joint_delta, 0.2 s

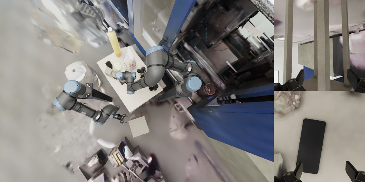R joints 0 -145 -97 -33 85 137, 151 106 890, 8 -9 -99, -73 -68 0, 88. L joints -218 -229 -40 -105 -107 -4, -357 128 396, -33 -91 -23, 94 -34 0, 88. Camera -197 -26 2188, 17 0 -99, -2 -100 0

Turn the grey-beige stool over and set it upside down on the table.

R687467517346349402500 L500500500500500500501
